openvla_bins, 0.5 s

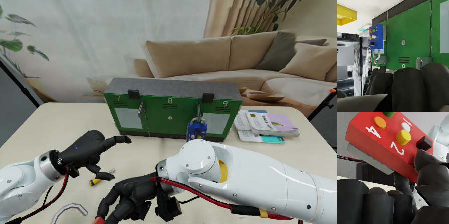R -132 236 294, -64 25 -73, 55 -52 -65, 22, tips -5 -137 189, -3 -165 188, -20 -127 109, -5 -129 101, 11 -124 92. L -155 136 458, 80 44 40, 28 -87 41, 90, tips -62 78 189, -54 182 194, -34 122 110, -15 126 104, -3 128 97. Camera 613, -1 -71 -70

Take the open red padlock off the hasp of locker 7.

135 97 108 77 115 176 0 128 128 128 128 128 128 128 128 128 128 128 128 128 128 128 150 127 116 96 153 117 226 131 131 129 130 126 128 128 128 128 128 128 128 128 128 128
